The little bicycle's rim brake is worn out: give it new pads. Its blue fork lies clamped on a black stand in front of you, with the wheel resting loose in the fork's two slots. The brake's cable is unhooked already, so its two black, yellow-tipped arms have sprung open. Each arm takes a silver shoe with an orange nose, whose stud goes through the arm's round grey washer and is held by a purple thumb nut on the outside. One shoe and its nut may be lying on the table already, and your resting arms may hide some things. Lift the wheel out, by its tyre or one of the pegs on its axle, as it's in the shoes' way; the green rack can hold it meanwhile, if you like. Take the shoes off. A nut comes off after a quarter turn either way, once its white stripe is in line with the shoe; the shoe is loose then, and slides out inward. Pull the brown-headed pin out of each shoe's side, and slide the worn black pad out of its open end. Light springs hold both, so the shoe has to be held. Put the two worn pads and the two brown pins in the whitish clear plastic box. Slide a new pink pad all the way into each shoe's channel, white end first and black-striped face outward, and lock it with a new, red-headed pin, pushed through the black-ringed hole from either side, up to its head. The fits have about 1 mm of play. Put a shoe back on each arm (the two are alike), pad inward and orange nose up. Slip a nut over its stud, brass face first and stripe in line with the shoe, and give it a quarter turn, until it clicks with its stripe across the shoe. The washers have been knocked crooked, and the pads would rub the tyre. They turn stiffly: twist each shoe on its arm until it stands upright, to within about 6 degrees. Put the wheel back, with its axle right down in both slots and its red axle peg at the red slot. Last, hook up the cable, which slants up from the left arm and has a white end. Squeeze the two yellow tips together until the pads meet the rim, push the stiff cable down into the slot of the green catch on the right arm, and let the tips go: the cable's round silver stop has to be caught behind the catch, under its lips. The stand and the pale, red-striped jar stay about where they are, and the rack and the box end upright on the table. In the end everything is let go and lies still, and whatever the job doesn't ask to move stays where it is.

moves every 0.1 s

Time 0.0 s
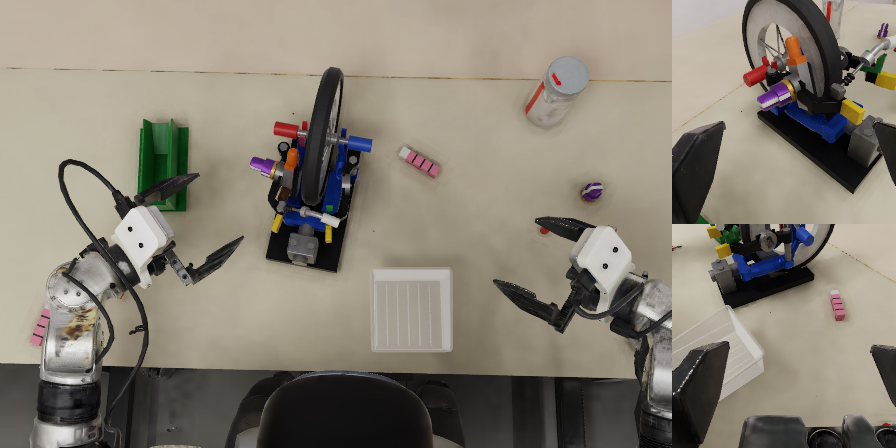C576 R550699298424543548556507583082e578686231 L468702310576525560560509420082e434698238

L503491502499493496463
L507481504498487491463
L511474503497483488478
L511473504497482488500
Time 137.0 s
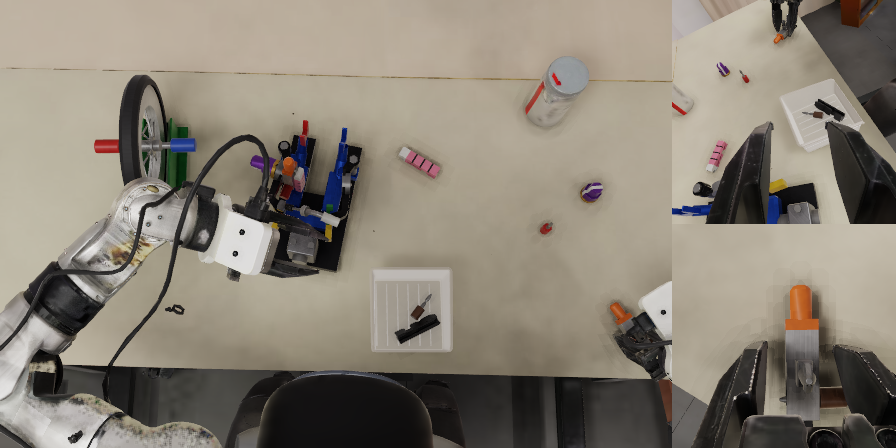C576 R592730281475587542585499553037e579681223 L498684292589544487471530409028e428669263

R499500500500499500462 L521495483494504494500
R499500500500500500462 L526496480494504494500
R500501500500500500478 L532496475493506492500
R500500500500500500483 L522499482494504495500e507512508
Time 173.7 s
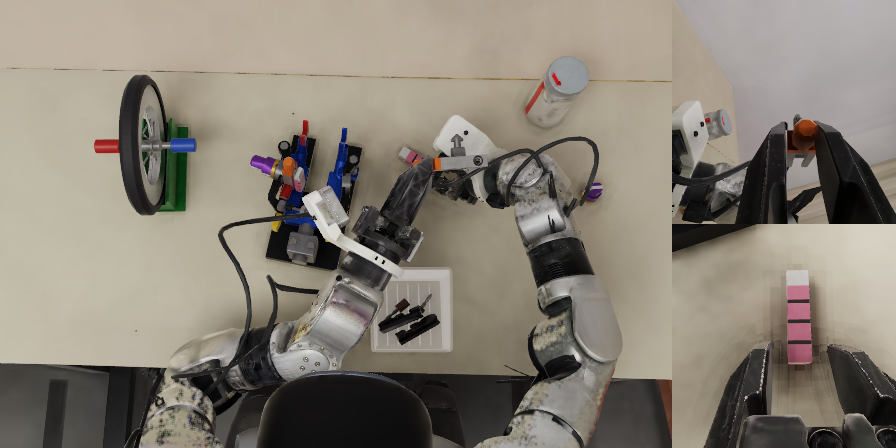C576 R532731332444575534553501585031e560683272 L523675317549489587519404477012e465704264

R502508499
R501507498
R501506498
R502504498
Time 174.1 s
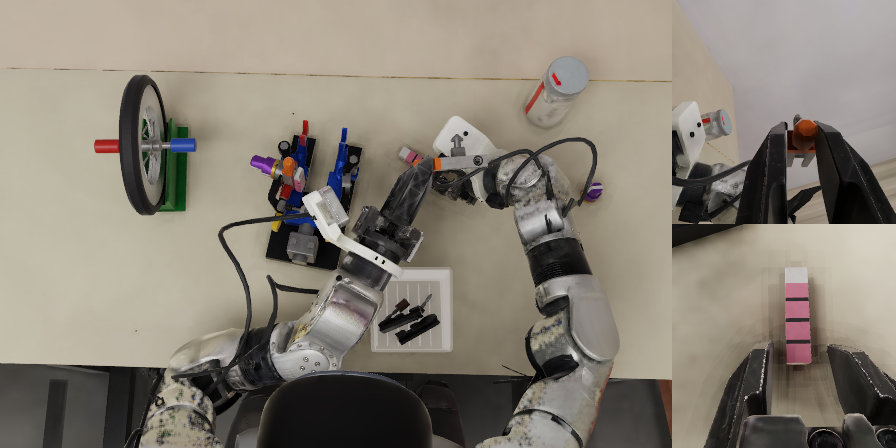C576 R532731332444575534553501585031e560684272 L523675317549489587519404477012e465704264

R502505498
R502505497
R502504497
R501504497
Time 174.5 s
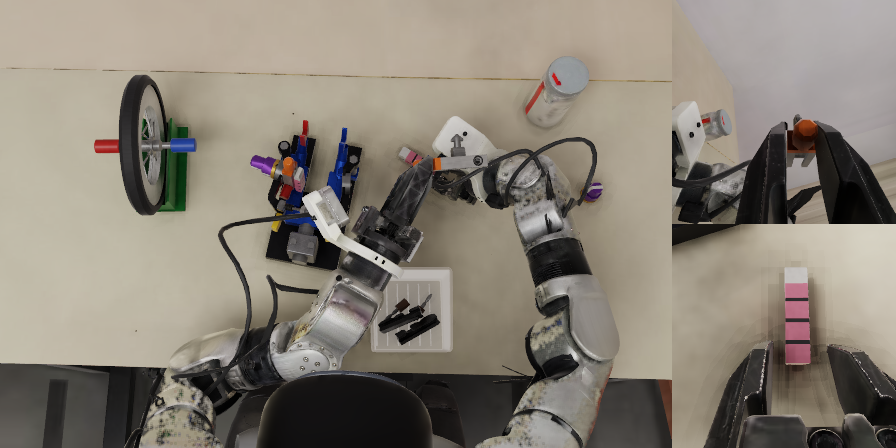C576 R532732332444575534552500585031e560684272 L523675317549489587519404477012e465704264

R500500500500500500500
R500500500
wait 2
R500500498499500500500
R501499497497500500500
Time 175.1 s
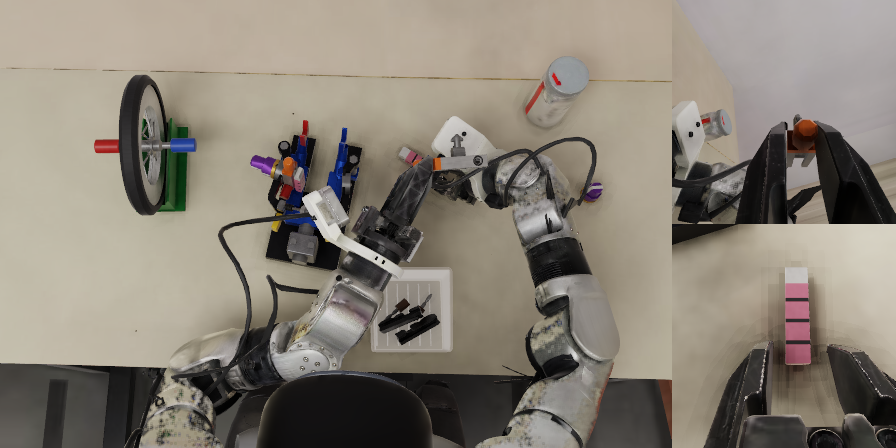C576 R532732332444576534552500585031e560683272 L523675317549489587519404477012e465704264

R501499497498500500469
R502500498499500500469
R500500499500500501483
R500500500500500501488
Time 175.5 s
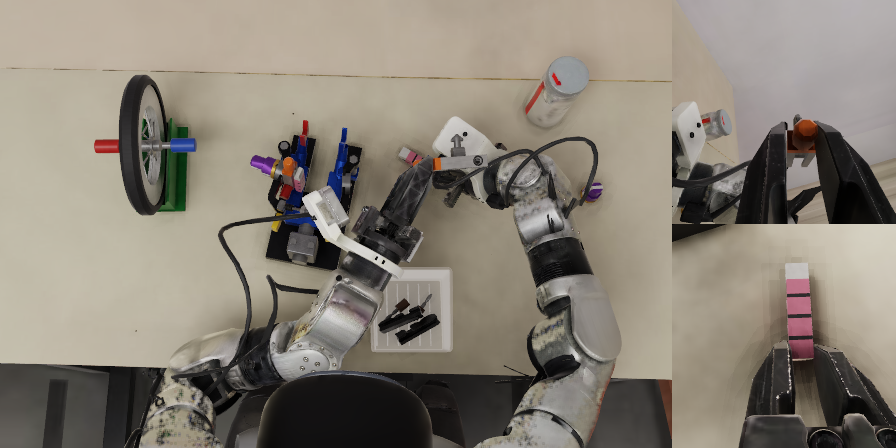C576 R532731332445576533552500585012e560683272 L523675317549489587519404477012e465704264

R500499500500500501488
R500500500500500501488
R504485499503499500490
R508470499505499500490
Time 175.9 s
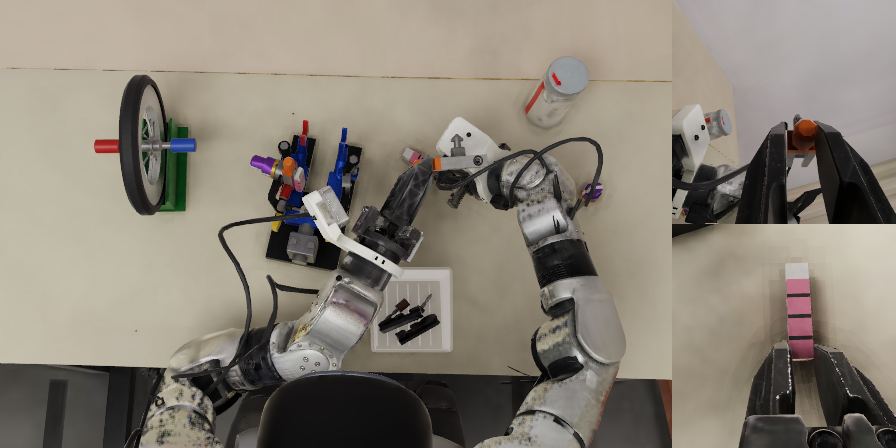C576 R534730331445577534552499586012e562683271 L523675317549489587519404477012e465704264

R515466498513497500490
R519471498519496500490
R522474498524495499490
R519470500526494500490
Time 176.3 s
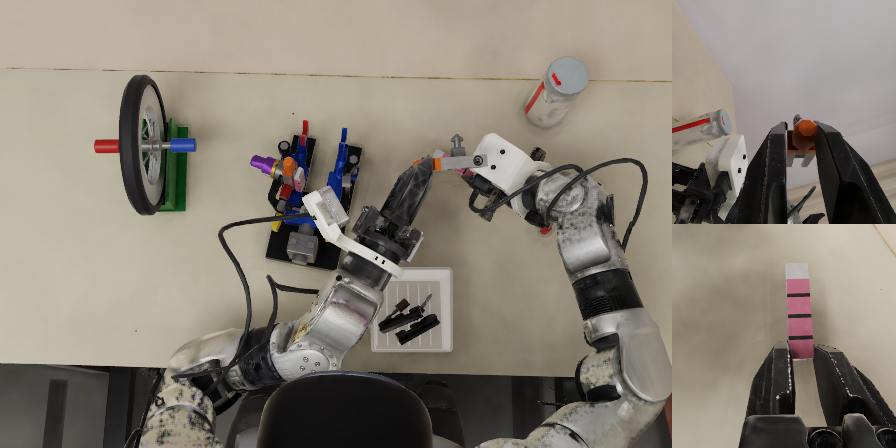C576 R543722328447571546548481585012e572681262 L523675317549489587519404477012e465704264

R515469501526493500490
R513469501526494499490
R511469500527494498490
R510470499527495498490
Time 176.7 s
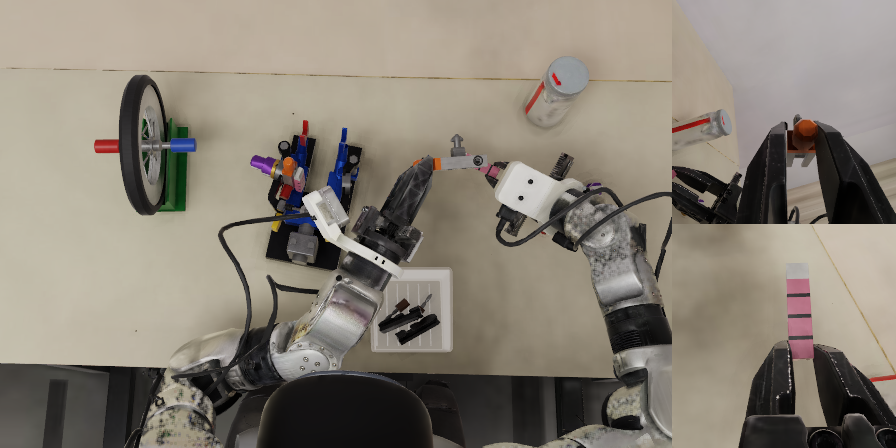C576 R548715327445557560542457580012e577680254 L523675317549489587519404477012e465704264

R508469499527495498490
R508470499527495498490
R507471499526495497490
R507471498526495497490
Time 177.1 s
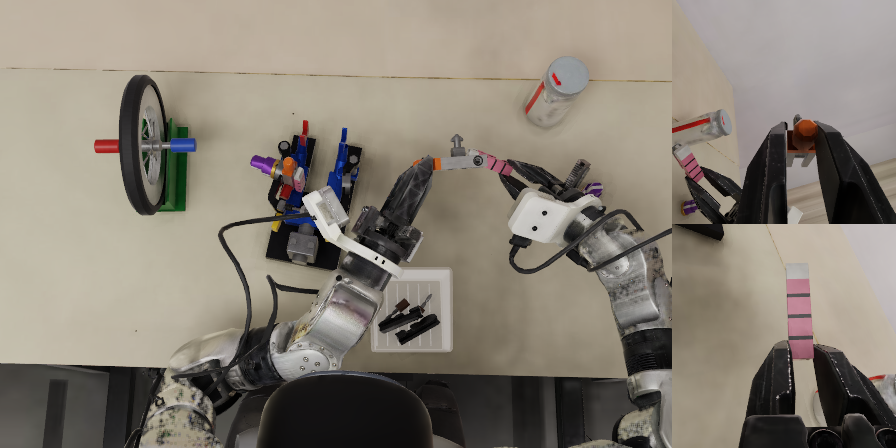C576 R551707326442540571536434566012e579680249 L523675317549489587519404477012e465704264

R508473497526496497490
R508474496526496497490
R507474496525496497490
R505476495525495497490
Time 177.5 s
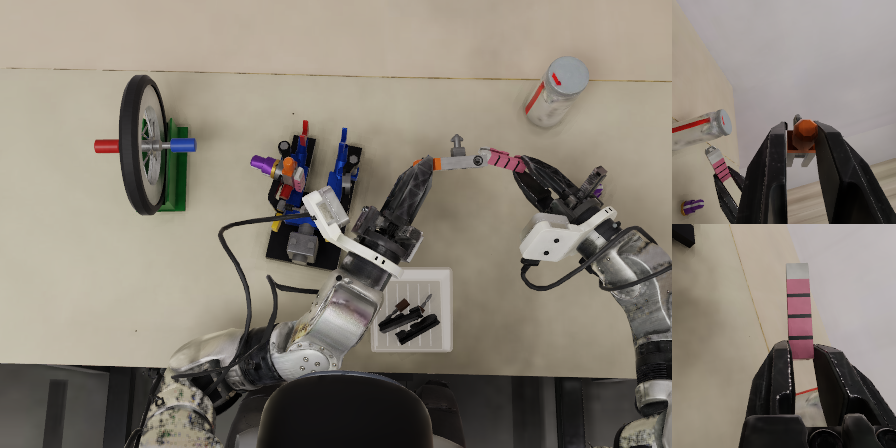C576 R553700325440521577530416546012e579681247 L523675317549489587519404477012e465704264

R505477495524495498490
R506478494524496497490
R506477494524496497490
R505476493525496497490
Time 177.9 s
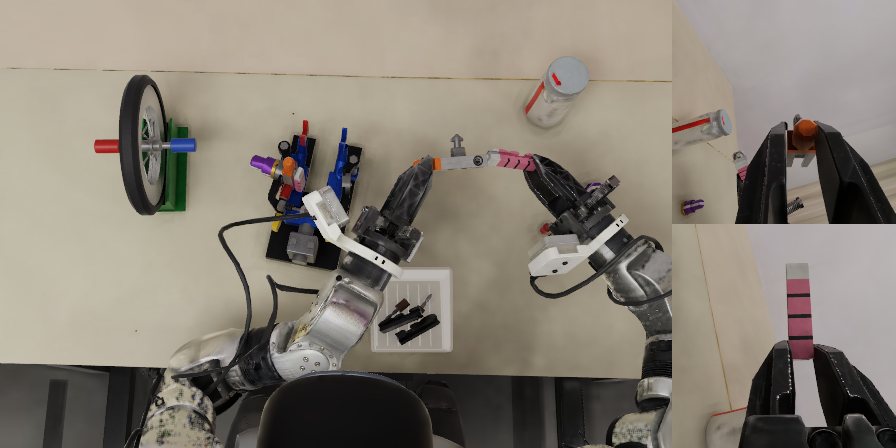C576 R554693323436501577524405521012e578683248 L523675317549489587519404477012e465704264

R505477493524496497490
R505478493523496497490
R505478493523496497490
R506479492523495497490
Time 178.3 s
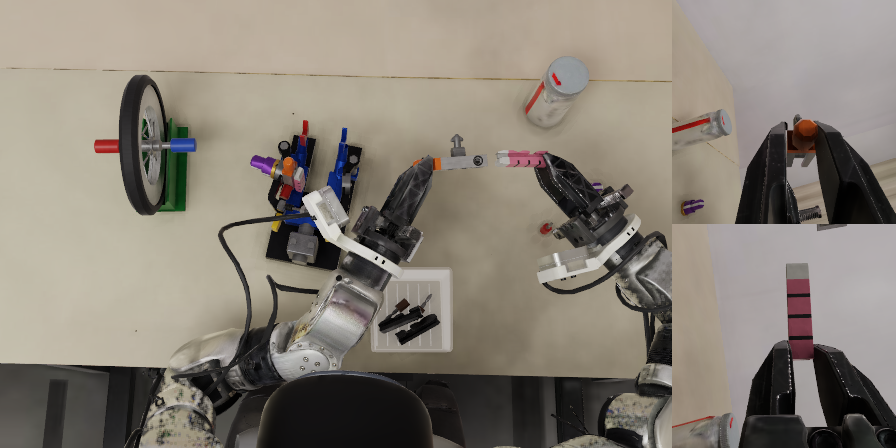C576 R555684321432482571520402494012e577683251 L523675317549489587519404477012e465704264

R499481491521496497490
R491482489519496497490
R490486492513498499490
R495491497507499500490
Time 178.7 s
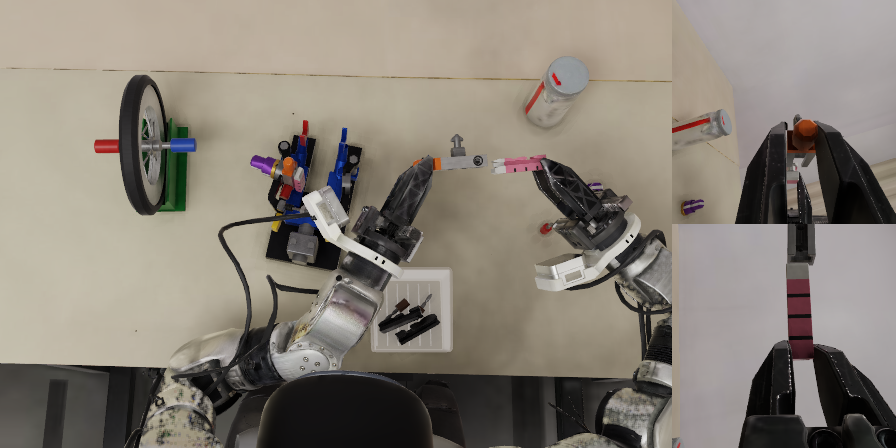C576 R552680318428472563517404476012e576684252 L523675317549489587519404477012e465704264

R500495499
R501497499
R501497499
R501497499
